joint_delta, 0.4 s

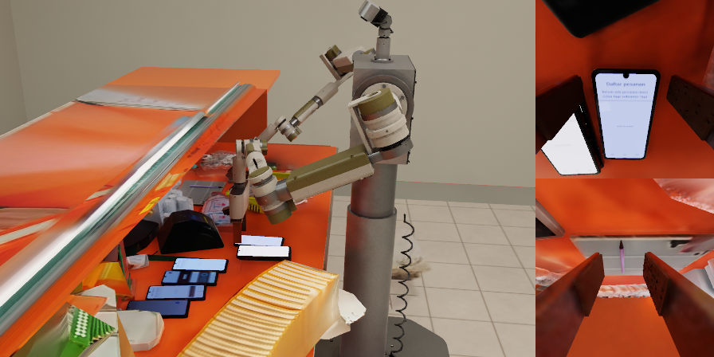R joints -38 21 -110 -164 -41 77, 547 -464 79, 66 0 -75, -1 100 0, 39. L joints 26 94 -71 -65 84 -78, 429 -5 33, 1 0 -100, 1 -100 0, 84. Camera 98 1766 884, 12 -93 -34, -99 -13 0

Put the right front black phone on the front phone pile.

R500500500500500500499 L516505517512492510500
